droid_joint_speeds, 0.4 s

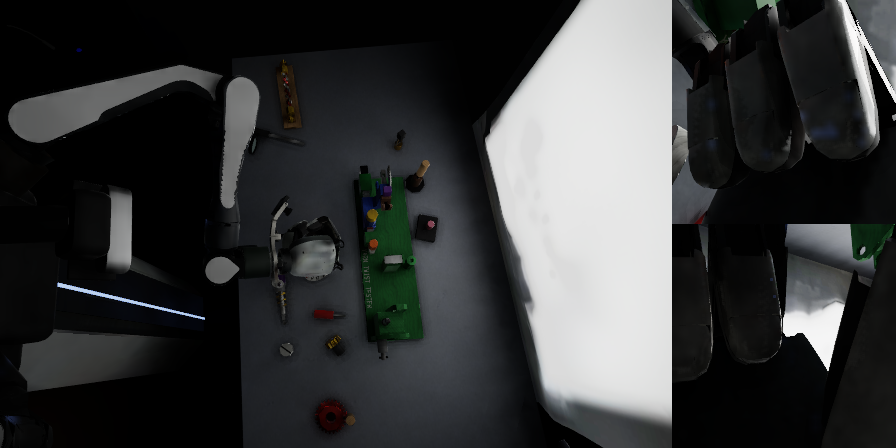R joints -12 -24 43 -18 -34 -35, 341 -331 172, -28 38 -88, -95 6 32, 47, tips 32 108 70, 35 36 77, 22 72 5, 35 72 -11, 50 70 -24. L joints 42 -102 51 106 96 6, 347 112 54, 12 33 -94, 96 -29 2, 37, tips 36 -102 73, 37 -40 74, 19 -71 12, 34 -70 -2, 41 -78 -26. Camera 358 -130 866, 3 29 -96, 99 -11 0

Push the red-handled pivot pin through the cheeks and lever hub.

[0.00, 0.00, 0.00, 0.00, 0.00, 0.00, 0.44, 0.000, 0.000, 0.000, 0.000, 0.000, 0.000, 0.000, 0.000, 0.000, 0.000, 0.000, 0.000, 0.000, 0.000, 0.000, 0.05, -0.03, 0.07, 0.03, -0.03, -0.04, 0.64, 0.000, 0.000, 0.000, 0.000, 0.000, 0.000, 0.000, 0.000, 0.000, 0.000, 0.000, 0.000, 0.000, 0.000, 0.000]
